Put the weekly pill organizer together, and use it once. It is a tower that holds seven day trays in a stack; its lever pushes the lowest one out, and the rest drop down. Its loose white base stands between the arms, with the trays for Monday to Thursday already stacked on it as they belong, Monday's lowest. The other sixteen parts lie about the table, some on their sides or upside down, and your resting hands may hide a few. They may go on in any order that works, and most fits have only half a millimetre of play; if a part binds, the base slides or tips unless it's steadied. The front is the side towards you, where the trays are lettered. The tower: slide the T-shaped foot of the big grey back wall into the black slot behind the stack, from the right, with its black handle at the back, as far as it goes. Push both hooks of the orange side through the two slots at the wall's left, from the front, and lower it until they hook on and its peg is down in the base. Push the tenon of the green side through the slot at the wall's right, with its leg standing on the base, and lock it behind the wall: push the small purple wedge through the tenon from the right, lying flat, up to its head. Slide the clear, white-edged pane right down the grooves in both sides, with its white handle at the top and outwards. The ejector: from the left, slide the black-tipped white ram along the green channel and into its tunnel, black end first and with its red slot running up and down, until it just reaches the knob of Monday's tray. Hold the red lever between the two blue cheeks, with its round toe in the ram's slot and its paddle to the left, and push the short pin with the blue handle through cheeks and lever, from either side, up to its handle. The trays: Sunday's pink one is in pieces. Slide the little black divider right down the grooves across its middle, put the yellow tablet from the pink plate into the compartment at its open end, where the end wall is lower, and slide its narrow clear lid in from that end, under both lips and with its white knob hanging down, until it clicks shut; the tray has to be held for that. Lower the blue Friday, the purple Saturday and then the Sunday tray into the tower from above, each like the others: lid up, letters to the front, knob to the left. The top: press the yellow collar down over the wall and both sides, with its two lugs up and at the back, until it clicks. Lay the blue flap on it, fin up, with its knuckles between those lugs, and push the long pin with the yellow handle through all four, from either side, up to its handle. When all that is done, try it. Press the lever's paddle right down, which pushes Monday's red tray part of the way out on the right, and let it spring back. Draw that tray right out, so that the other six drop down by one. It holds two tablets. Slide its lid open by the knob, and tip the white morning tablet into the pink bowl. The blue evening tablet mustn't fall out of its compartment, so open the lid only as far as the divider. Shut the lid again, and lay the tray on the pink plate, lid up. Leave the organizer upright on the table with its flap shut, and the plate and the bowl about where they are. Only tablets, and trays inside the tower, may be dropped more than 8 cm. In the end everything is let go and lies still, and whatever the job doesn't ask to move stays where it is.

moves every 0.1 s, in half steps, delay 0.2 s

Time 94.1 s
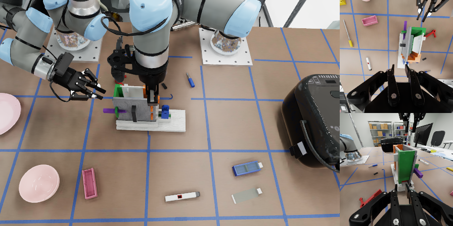C562 R450677359586547481479500402027 L499644332501600500493500600035

L549636330499494502500
L548642332500494500500
L545644333500494500500
L545646333500494500500
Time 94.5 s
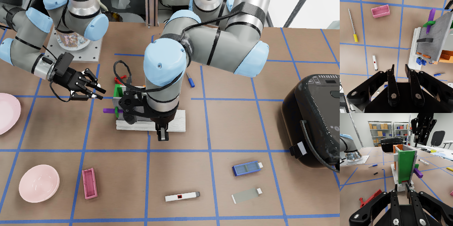C562 R450677359586547481479500402027 L506657312501600500489500599035

L544642339500494500500
L544638344500494500500
L539624361
L534610377500494500500
